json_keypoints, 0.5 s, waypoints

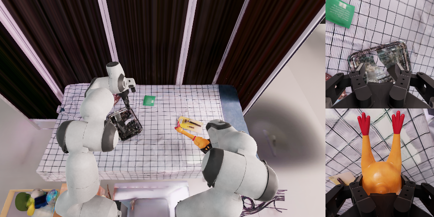R 379 -351 92, 25 38 -89, -81 59 2, 67. L 633 156 178, -15 -15 -98, -95 -26 18, 62. Camera -90 -43 1237, 55 -3 -84, -1 -100 3
{"right": {"points": [349.7, -395.9, 199.4, 414.6, -376.3, 91.3, 344.2, -325.4, 93.2]}, "left": {"points": [650.6, 174.1, 295.8, 594.1, 145.8, 185.9, 672.0, 166.8, 171.0]}}

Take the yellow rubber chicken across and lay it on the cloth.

{"right": {"points": [347.2, -404.0, 141.5, 395.8, -376.8, 32.7, 358.2, -349.2, 32.8]}, "left": {"points": [739.8, 275.6, 253.2, 678.6, 239.8, 148.1, 747.2, 279.4, 126.7]}}
